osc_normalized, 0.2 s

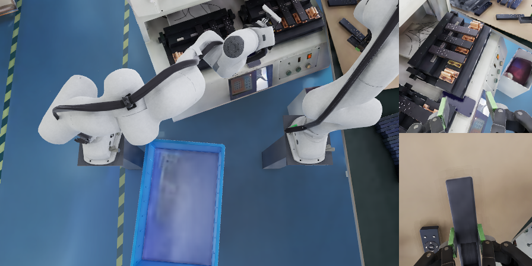R 405 -755 50, 0 0 -100, -72 69 0, 35. L 355 -251 228, 56 -47 -68, -64 -77 0, 62. Camera -307 12 1258, 23 1 -97, 0 -100 -1

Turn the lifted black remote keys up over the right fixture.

[-0.001, 0.000, 0.036, 0.000, 0.000, 0.000, 1.00, 0.000, 0.000, 0.000, 0.000, 0.000, 0.000, -0.41]
